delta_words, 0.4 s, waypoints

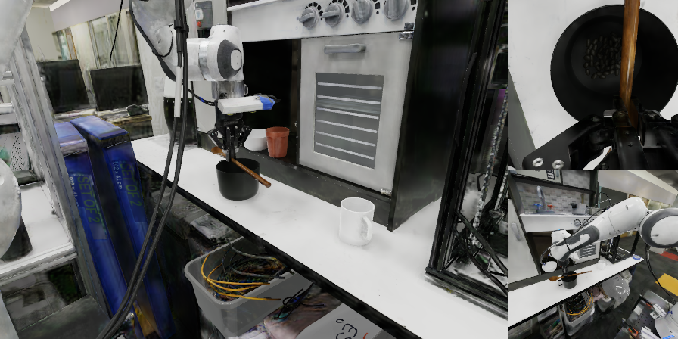R -78 290 858, -2 100 -1, -88 -2 -47, 11. Camera 398, -1 36 93, 100 3 0

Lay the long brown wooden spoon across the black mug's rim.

R right 6 down 6 away 7 cw 1 tipright 1 close 11
